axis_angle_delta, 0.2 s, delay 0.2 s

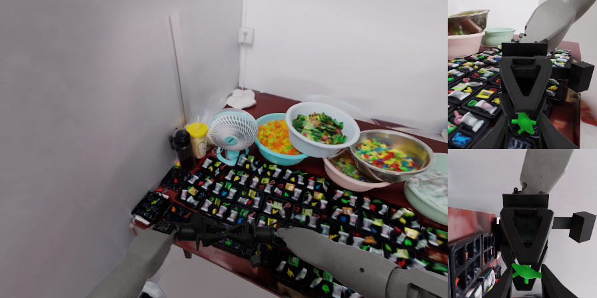R 506 38 117, 3 100 0, 0 0 100, 26. L 507 55 117, -2 -100 0, -100 2 2, 28. Base. Camera 157 58 873, 72 0 -70, 0 -100 1

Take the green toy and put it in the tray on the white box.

right position: 0.0 0.0 0.0; gripper: 2.0
left position: 0.0 -0.1 0.0; rotation: 0.80 0.51 -0.33 0.1; gripper: 1.2
base: 0.0 0.0 0.0
